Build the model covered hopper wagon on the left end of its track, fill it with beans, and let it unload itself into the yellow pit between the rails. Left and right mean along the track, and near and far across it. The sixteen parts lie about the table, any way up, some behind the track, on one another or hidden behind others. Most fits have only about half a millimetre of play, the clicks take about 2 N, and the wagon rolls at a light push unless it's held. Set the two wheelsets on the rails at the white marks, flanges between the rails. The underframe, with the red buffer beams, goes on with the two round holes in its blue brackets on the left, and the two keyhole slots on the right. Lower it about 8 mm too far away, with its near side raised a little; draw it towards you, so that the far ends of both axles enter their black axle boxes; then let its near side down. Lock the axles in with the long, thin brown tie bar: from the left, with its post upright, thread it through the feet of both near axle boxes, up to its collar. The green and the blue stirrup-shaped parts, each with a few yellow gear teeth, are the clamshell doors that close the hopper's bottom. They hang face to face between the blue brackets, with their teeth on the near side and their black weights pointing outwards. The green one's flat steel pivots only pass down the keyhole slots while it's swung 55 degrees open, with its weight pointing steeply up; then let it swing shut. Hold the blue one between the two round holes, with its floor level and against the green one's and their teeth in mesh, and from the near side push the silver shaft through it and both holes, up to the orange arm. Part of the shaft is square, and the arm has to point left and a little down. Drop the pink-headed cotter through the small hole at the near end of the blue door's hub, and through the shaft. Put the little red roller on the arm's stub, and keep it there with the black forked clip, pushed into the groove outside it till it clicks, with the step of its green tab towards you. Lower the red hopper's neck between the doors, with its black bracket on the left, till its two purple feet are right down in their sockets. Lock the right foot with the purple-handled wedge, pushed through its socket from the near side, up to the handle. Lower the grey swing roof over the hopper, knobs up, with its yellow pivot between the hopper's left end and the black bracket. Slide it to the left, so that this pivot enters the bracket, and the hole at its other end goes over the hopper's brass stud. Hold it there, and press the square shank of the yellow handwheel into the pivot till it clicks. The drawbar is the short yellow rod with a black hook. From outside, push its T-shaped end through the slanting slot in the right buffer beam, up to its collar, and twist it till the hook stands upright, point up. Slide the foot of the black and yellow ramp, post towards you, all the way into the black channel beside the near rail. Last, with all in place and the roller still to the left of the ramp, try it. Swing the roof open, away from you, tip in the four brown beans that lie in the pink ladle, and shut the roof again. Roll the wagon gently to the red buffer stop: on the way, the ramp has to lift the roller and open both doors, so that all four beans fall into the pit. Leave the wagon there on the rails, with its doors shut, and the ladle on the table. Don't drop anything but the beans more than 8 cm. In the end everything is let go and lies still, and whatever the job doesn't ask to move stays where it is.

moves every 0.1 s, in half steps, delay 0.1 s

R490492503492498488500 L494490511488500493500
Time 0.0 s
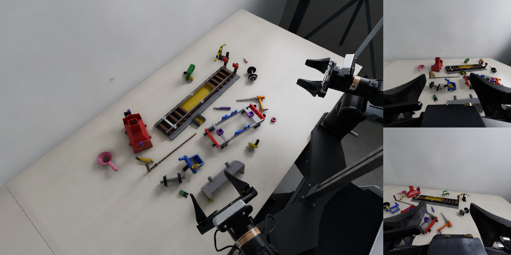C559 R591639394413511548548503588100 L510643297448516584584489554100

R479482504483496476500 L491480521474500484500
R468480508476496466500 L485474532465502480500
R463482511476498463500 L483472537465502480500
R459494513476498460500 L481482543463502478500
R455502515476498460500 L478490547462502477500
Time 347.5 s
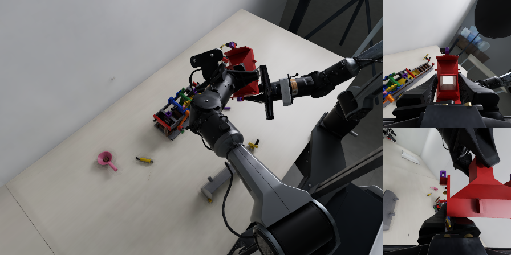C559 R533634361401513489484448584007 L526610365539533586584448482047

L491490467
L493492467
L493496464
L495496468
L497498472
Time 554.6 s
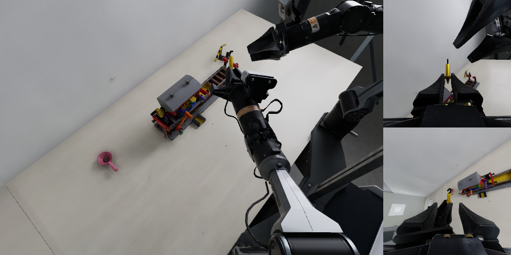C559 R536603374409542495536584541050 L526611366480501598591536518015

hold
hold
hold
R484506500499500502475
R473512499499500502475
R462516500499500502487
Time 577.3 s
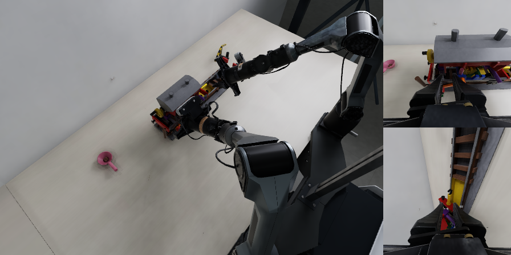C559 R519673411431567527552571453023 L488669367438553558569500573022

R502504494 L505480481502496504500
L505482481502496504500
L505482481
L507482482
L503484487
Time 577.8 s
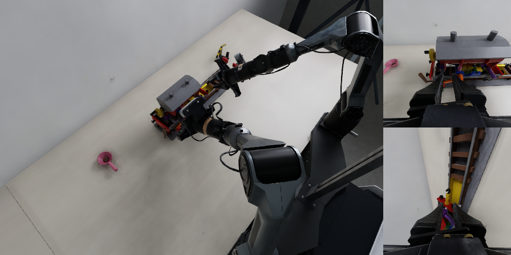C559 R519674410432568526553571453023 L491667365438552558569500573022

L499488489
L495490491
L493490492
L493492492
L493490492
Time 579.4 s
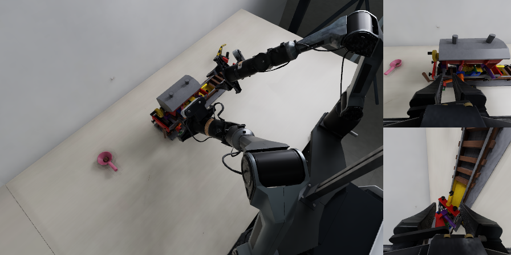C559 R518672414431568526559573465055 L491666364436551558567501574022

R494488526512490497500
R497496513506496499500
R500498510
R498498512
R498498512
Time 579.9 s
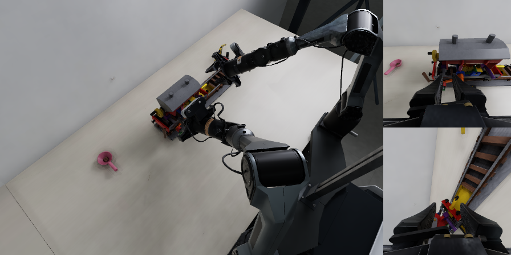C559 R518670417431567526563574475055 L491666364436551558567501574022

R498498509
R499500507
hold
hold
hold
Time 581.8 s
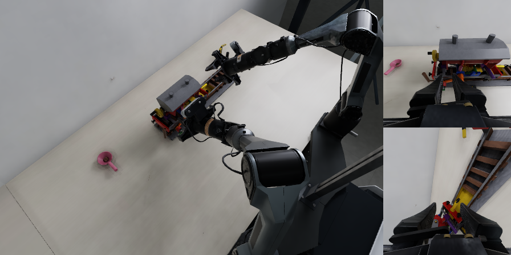C559 R518669420431566528563575479055 L491666364436551558567501574022

R509482559535474485500
R511480557535470482500
R512480556536470480500
R515484555535470479500
R518488555534470476500
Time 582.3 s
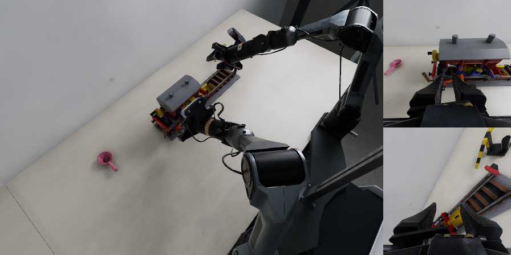C559 R519665432432566532571570505055 L491666364436551558567501574022

R520492555533470475500
R522494553533470475500
R526498551533468475500
R528500551531468474500
R531506548528468474500
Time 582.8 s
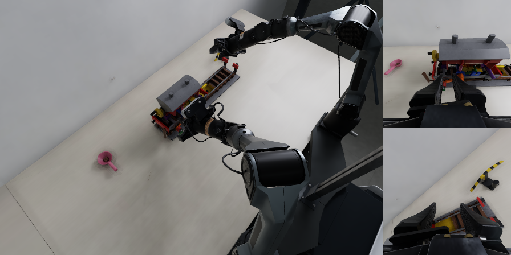C559 R523662445436569533576552538055 L491666364436551558567501574022

R532512546525468472500
R536518544525468472500
R537520543522468472500
R540522542521466471500
R542524541520464472500
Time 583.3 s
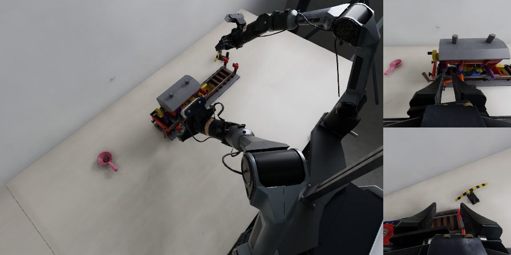C559 R529665454441574532574533559055 L491666364436551558567501574022

R544528538518464471500
R545530533517462473500
R545532531513464474500
R541530525512466476500
R535524517509474482500
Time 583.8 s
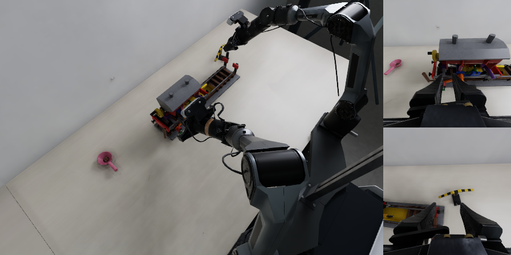C559 R539671463449582527559511580055 L491666364436551558567501574022

R525522510506480487500
R521520506503482490500
R517518504502486491500
R516514502501488493500
R514512501499490494500
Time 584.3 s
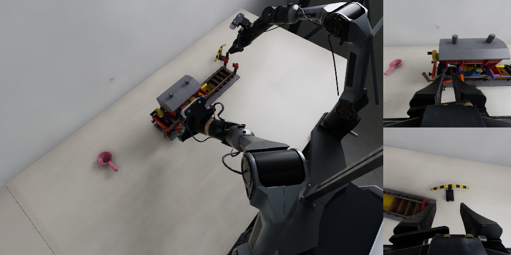C559 R543675465452584524549504587055 L491666364436551558567501574022

R513510500499492494500
R512512502499492494500
R510510500499494494500
R507506501498494496500
R504502498
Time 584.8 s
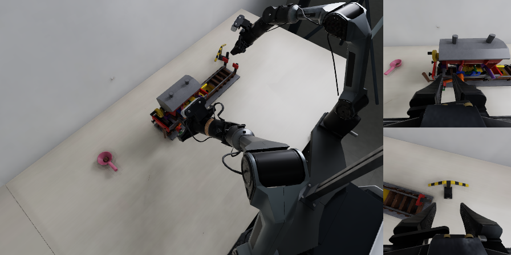C559 R545677465453586521545502589055 L491666364436551558567501574022

R502500497
R502500497
hold
hold
hold
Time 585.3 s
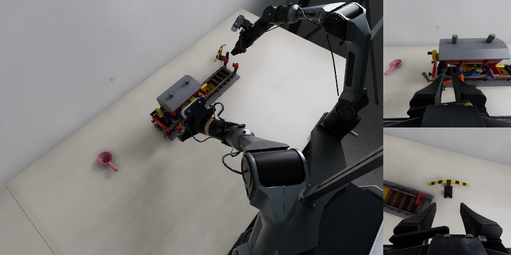C559 R545678465454586520544503590055 L491666364436551558567501574022

hold
hold
R488510506503502500475
R477520510503502500475
R468528515503502500487
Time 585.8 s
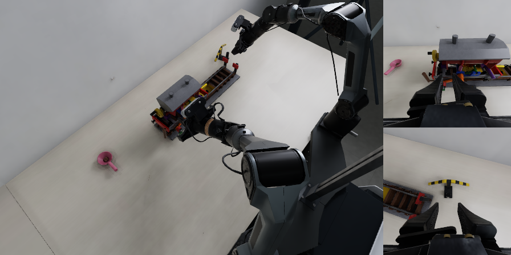C559 R545679466454587520544502590032 L491666364436551558567501574022

R465530515
R471520510
R475518508
R478514508
R480514509
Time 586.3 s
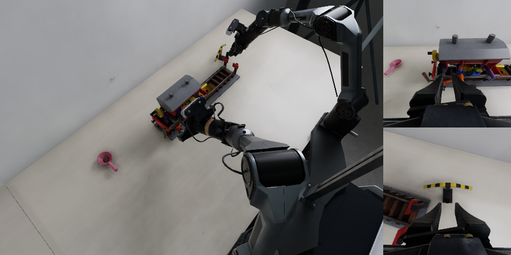C559 R541684468455587520544502590031 L491666364436551558567501574022

R483510505
R483508505
R483510505
R481512505
R481512505
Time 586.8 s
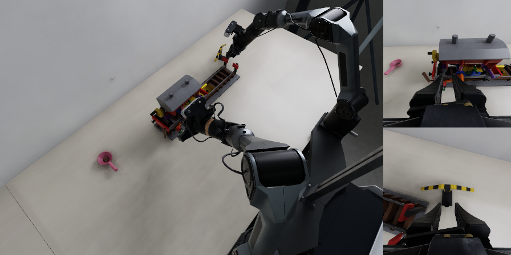C559 R540687469455587520544502590031 L491666364436551558567501574022

R485508503
R486502502
R489498501
R489498501
R489498501
R489498501
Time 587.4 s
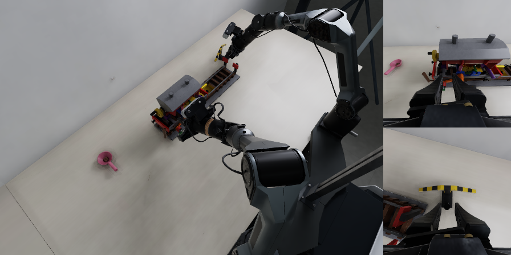C559 R539688469455587520544502590031 L491666364436551558567501574022

R492498501
R494498501
hold
hold
hold
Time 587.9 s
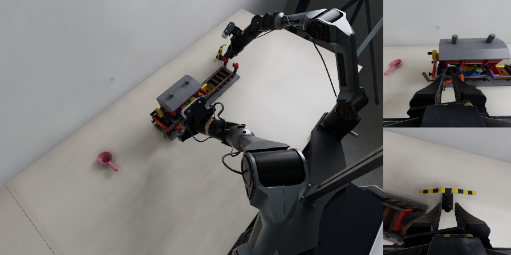C559 R538688469455586522544501590031 L491666364436551558567501574022

hold
R500500500500500500469
R500500500500500500469
R500500500500500500484
R500500500500500500488
R500500500500500500488
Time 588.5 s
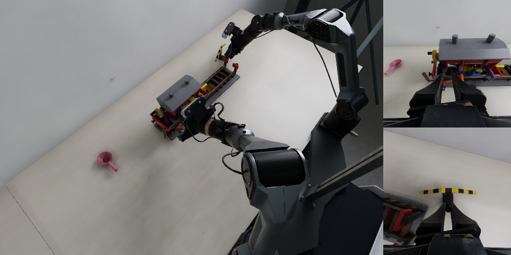C559 R538688469454586522544501590013 L491666364436551558567501574022

R501500498500500500488
R501490498
R502482497500500497490
R502462497
R501442496
R502424497
R502414497
R504438495
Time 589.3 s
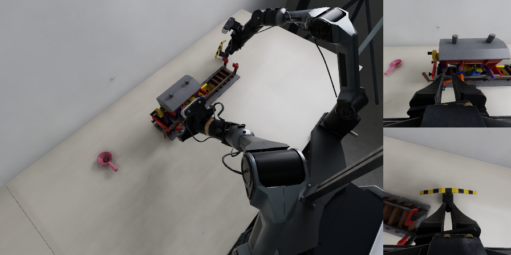C559 R537680470455587522545501589013 L491666364436551558567501574022

R505464494
R505484494
R505490494
R504490495
R502490497
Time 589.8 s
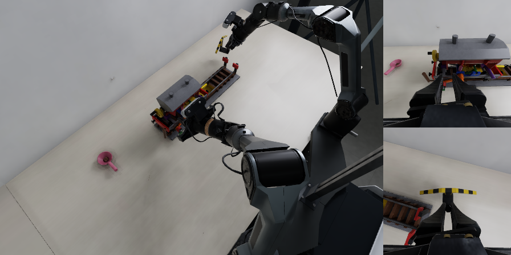C559 R538676469455587521545501589013 L491666364436551558567501574022

R501492498
R500494500
hold
hold
hold
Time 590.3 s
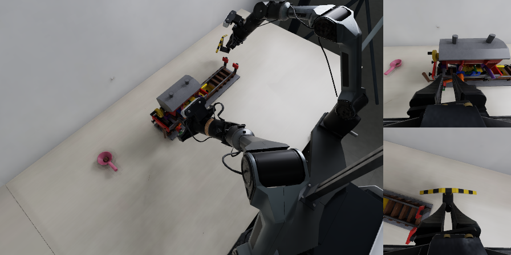C559 R538675469456587521544501590013 L491666364436551558567501574022

R498474486 L502498484495508496500
R495448471 L506498467492516494500
R493428461499502502490 L512498456490524490500
R495446468 L508498468492520494500
R496454461499504502490 L507506472489518491500
R493454454498506499490 L507514472486520489500
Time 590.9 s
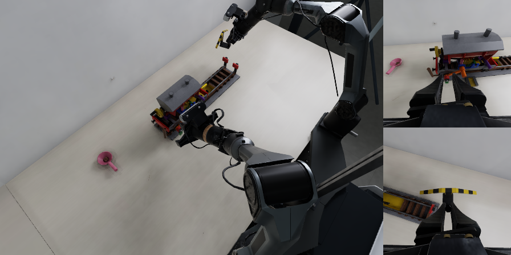C559 R536663463454586522545501589013 L492665357445557561575500567022

R492446443498506499490 L506520467483522486500
R496464453 L506516474486520489500
R497470449497504498490 L508522473486520489500
R495472442497506498490 L508528471486520486500
R494466434497508498490 L509538463483522483500
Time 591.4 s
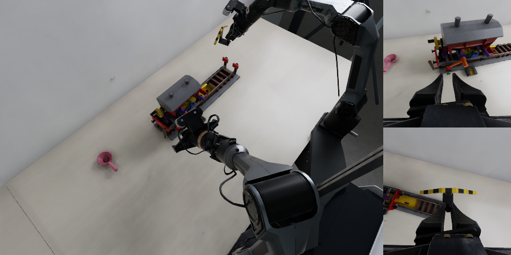C559 R534652454454586524547501588013 L493667351457566562582499558022

R496474448 L507530472486518486500
R494478444497506498490 L508524473487518484500
R494480437497506498490 L510518472484516485500
R498492455497506498490 L507512478486512489500
R500500474 L503506490492506494500
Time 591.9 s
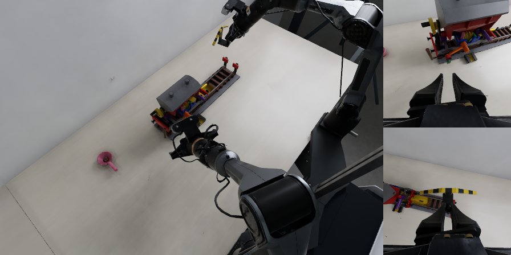C559 R531644441455586525551501586013 L495673345473577558588496548022

R503510493
R507514501 L496496502
R507514501 L496494502
R507512501 L496496502
R504510501 L496496502
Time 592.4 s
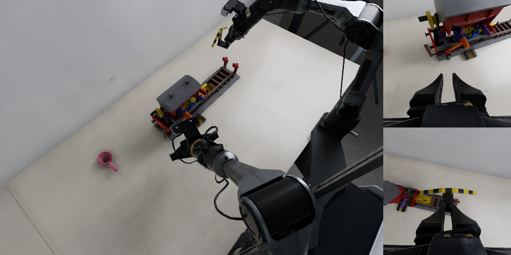C559 R531644440456586525551501586013 L495673344474578557588496547022

R503506502 L499496502
hold
hold
hold
hold
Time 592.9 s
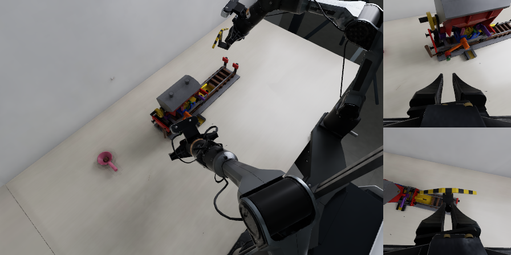C559 R531645440456586525551501586013 L495673344474578557588495547022

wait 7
R494492472500502500490 L502522488493506497500
R488484444500504500490 L503544477485510490500
R481476421500506500490 L505562468480514487500
R484476433 L506554477484510488500
R485488432499504502490 L509544482486510486500
R487500426499506502490 L512536482486512486500
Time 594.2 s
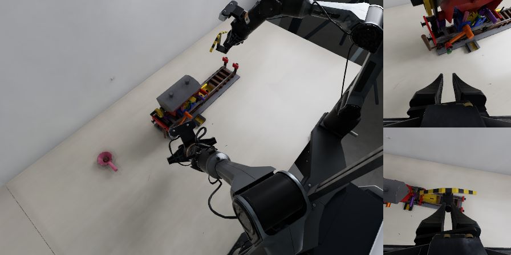C559 R529642429457586527554501584013 L495679341482583552591494541022

R485506416499508502490 L513534480485514483500
R484502433 L510528485487512487500
R480504435500504503490 L514528486490514484500
R478510431500506503490 L517530485491516483500
R478516421500508503490 L521534483491518480500
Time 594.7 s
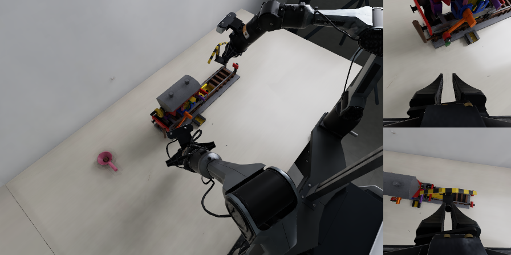C559 R526645415460587528558501582013 L496682338493588548593489534022

R482512437502504504490 L519528489493514484500
R482516439502504504490 L519522492495514481500
R480524435502504504490 L521520493499514479500
R479532427499506504490 L523520493499518476500
R482526439 L522518495499514482500
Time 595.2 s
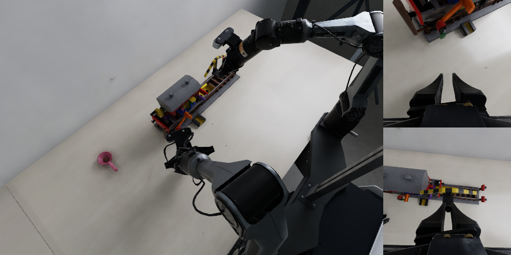C559 R523649402459586530561501579013 L498685336508588546595478524022

R483536441499504502490 L522512497502514481500
R483544438 L523508500506514479500
R481554431500506500490 L522506502509516476500
R484544443 L519506502508512481500
R485546445 L517504504509512482500
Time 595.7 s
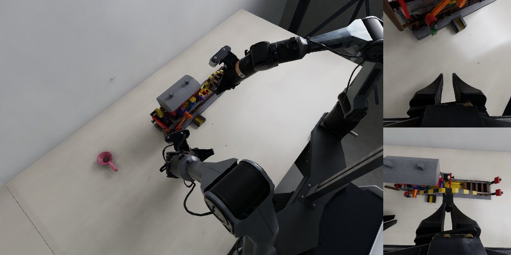C559 R521656391460586531564502577013 L500686336521585547594468515022

R484552443500504500490 L518500507512514482500
R484560436 L518496509516516480500
R487548449 L515496507512512484500
R487552452500502500490 L514494508515510484500
R486558450500504500490 L512490510518510484500
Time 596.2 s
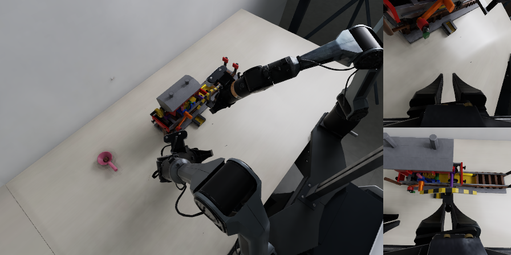C559 R518666380461586532565502576013 L502684337533579552591459504022

R486566450 L511488512519510482500
R489556456 L510490510517508485500
R492550465501502498490 L509496507510506490500
R494544472 L509500505506502492500
R493540477 L509504502502502494500
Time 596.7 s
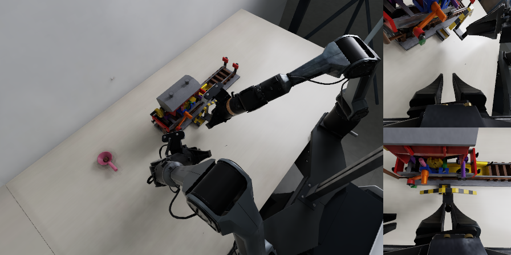C559 R516677372462586533568501573013 L502682338540571557589454495022

R493534479 L509504502501500493500
R495520483 L509504502501500493500
R496518486 L506504502
R497518490 L504502501
R496520492
